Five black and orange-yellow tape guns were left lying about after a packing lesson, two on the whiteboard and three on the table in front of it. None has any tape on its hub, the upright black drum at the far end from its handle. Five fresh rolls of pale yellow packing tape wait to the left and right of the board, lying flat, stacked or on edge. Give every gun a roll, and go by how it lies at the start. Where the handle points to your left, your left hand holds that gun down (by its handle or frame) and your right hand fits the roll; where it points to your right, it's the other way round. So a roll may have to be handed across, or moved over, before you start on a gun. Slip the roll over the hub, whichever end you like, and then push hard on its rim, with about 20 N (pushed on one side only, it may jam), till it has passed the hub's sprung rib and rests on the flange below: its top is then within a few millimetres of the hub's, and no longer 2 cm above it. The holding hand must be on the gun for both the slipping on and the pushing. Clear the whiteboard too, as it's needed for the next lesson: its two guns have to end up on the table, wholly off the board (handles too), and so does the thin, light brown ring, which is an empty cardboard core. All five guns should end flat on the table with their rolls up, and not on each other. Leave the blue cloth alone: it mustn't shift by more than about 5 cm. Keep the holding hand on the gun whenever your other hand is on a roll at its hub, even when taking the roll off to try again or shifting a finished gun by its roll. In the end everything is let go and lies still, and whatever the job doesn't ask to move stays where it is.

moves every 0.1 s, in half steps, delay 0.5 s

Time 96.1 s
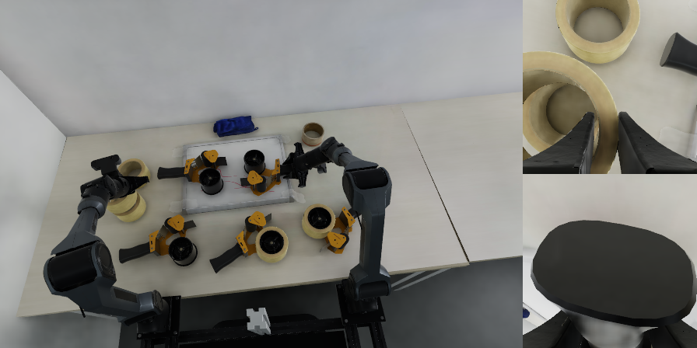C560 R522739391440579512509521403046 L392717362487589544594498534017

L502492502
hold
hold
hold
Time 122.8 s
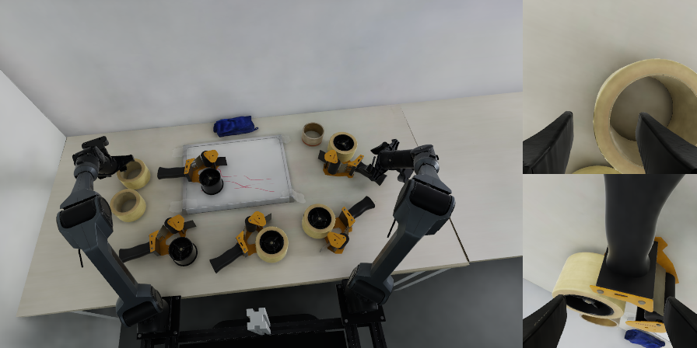C560 R593723391460579546446520419073 L370734387487594530590498543046

L498504500
L498504498500500502460
L498504498500498502460
L500504498500498500470
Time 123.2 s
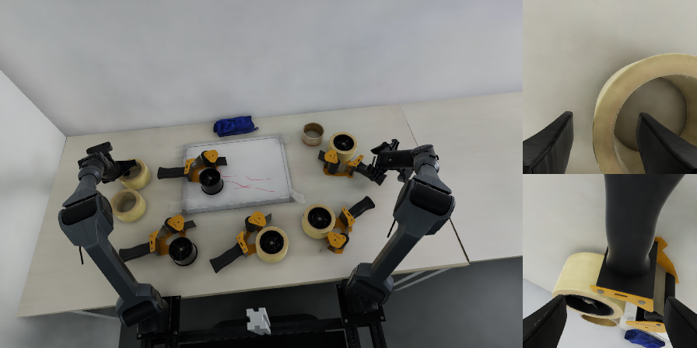C560 R593723391460579546446520419073 L370741387487594530590498543046

L500502498500500500485
L498502498500500502485
L500502498500500502485
L500486498
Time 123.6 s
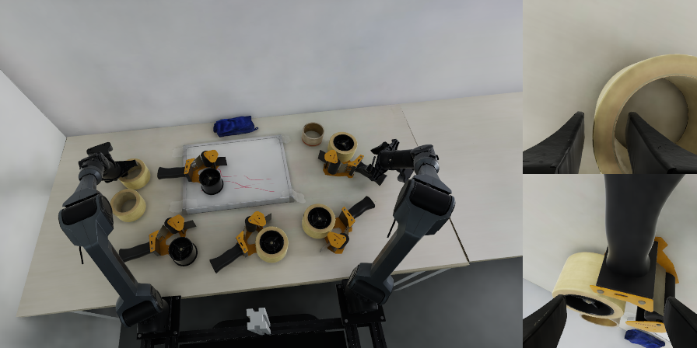C560 R593723391460579546446520419073 L369741387487594531590498543016

L500470498
L498446498
L498420500
L497402506
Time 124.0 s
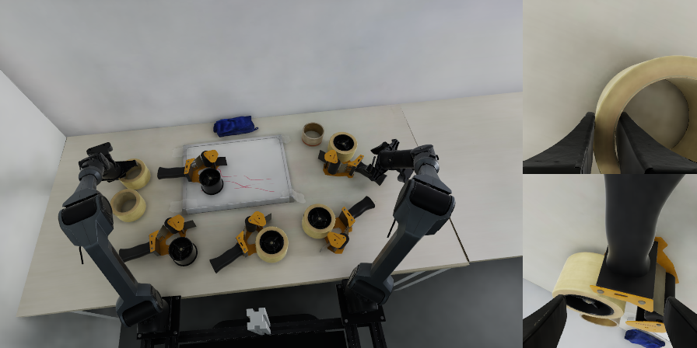C560 R593723391460579546446520419073 L369741387487594531590498543016

L495392511508498503490
L495414511508498503490
L497440510506500503490
L499458508506500501490
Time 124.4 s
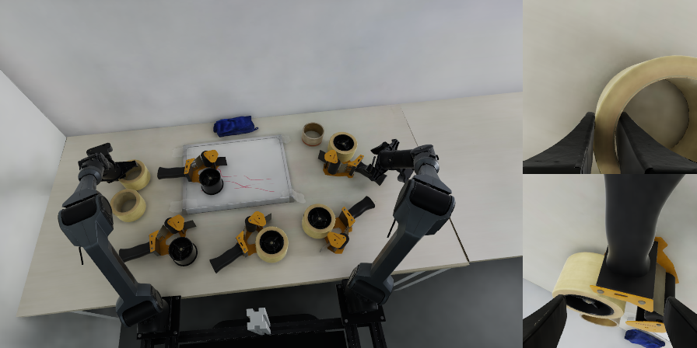C560 R593723391460579546446520419073 L370739385488595527590499543016

L499464508506500501490
L497464510508500503490
L497464510508500503490
L499468508506500503490
